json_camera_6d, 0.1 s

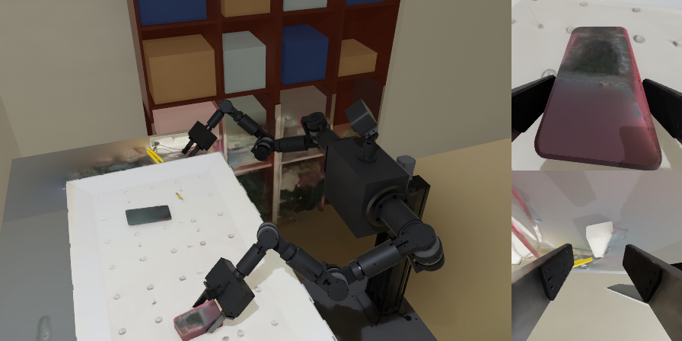R -335 -80 2212, -63 77 6, 52 48 -70, 53. L -150 430 1325, -62 78 11, -49 -49 72, 86. Base. Head -17 40. Camera 1241, 0 -83 -56
{"right": {"position": [-0.335, -0.080, 2.212], "rotation": [0.573, 0.411, 0.709, 0.524, 0.482, -0.702], "gripper": 0.053}, "left": {"position": [-0.150, 0.430, 1.325], "rotation": [-0.616, -0.389, -0.685, -0.490, -0.492, 0.720], "gripper": 0.086}, "base": [0.000, 0.000, 0.000], "head": [-0.297, 0.699]}

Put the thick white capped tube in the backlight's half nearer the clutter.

{"right": {"position": [-0.335, -0.080, 2.211], "rotation": [0.574, 0.411, 0.708, 0.524, 0.480, -0.703], "gripper": 0.052}, "left": {"position": [-0.149, 0.425, 1.324], "rotation": [-0.613, -0.392, -0.686, -0.487, -0.496, 0.719], "gripper": 0.086}, "base": [0.000, 0.000, 0.001], "head": [-0.297, 0.698]}
